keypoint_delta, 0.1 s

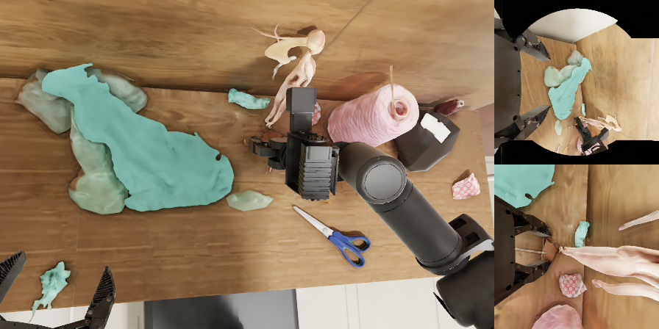R 224 688 168, -3 92 38, 100 0 8, 61. L -133 519 -54, 19 60 77, 98 -4 -21, 108. Camera 702, 23 96 15, 97 -24 0

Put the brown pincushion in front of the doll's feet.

R499501501542501503461500496
